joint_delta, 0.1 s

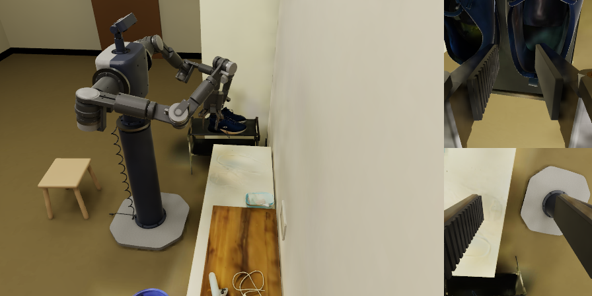R joints -12 93 43 -65 60 129 131, 450 -106 434, -12 -8 -99, -96 -26 14, 57. L joints -108 -49 123 -91 -37 105 -29, 384 645 120, -25 23 -94, 5 -97 -25, 30. Camera 723 -1500 1331, -12 80 -59, 99 15 0

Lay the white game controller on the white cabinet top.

R500500500500500500500502 L486511491428476569462502
